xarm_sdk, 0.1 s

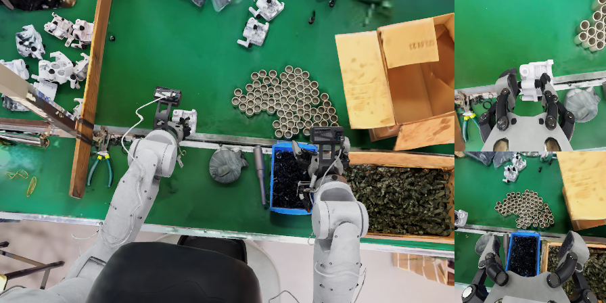R 452 -241 223, 81 13 -58, 16 -99 0, 120. L 488 142 90, 61 -3 -79, -5 -100 0, 43. Camera 216 -45 1173, 18 3 -98, 15 -99 0
right.set_servo_cartesian([452.4, -240.6, 223.1, 179.8, -54.7, 9.6])
right.set_gripper_position(850)
left.set_servo_cartesian([488.4, 141.7, 89.6, 179.9, -38.0, -2.6])
left.set_gripper_position(303)

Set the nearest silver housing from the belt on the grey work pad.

left.set_servo_cartesian([451.5, 138.2, 87.4, 179.8, -37.7, -2.7])
left.set_gripper_position(0)
